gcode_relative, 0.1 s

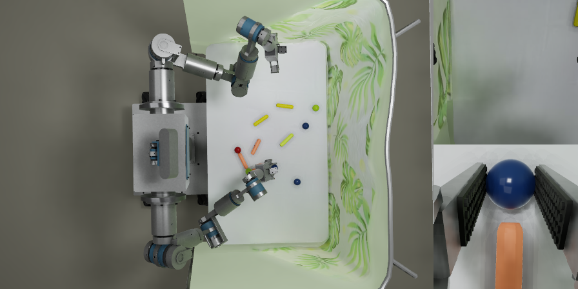R 494 -93 22, 45 5 -89, 11 -99 -1, 33. L 458 385 333, 28 2 -96, 2 -100 -2, 92. Camera 163 26 1991, 2 0 -100, 100 -2 2

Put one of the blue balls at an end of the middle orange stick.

T1 G91 G1 X-0.9 Y0.1 Z-0.1 A0.0 B0.0 C0.0 S22.6
